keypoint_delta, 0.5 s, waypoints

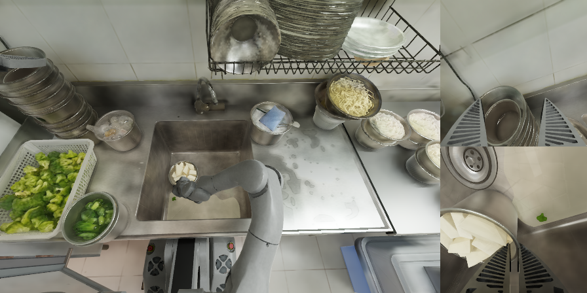R -251 994 329, -46 81 37, -48 13 -87, 14. L -585 298 484, -16 49 86, 92 38 -4, 118. Camera 755, 1 86 51, 100 -1 0

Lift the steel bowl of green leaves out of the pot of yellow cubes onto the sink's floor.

R524439497488499491493501479 L500500500504502500495499500
